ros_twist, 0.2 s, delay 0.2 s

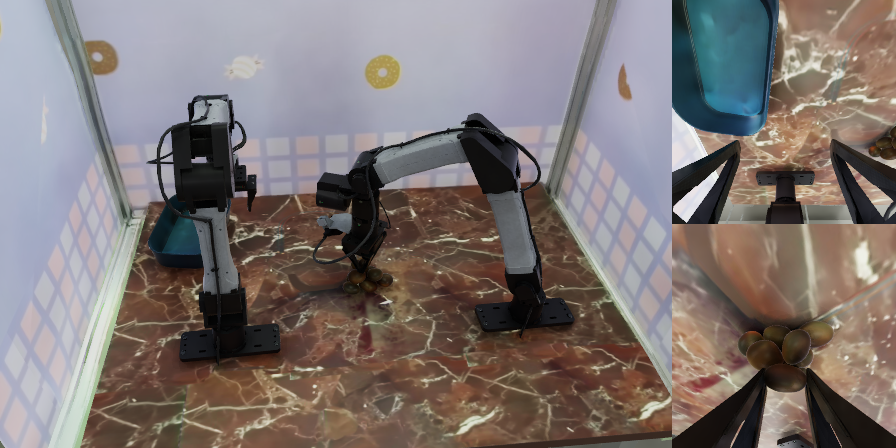R 154 11 64, 0 -2 -100, 82 -58 1, 41. L 284 309 146, -2 0 -100, -1 -100 0, 97. Camera -772 191 944, 77 -10 -63, -12 -99 0

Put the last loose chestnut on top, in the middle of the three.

right_twist: {linear: {x: 0.002, y: -0.001, z: 0.000}, angular: {x: -0.02, y: -0.02, z: 0.03}}
right_gripper: {position: 0.054}
left_twist: {linear: {x: 0.000, y: 0.000, z: 0.000}, angular: {x: 0.00, y: 0.00, z: 0.00}}
left_gripper: {position: 0.098}
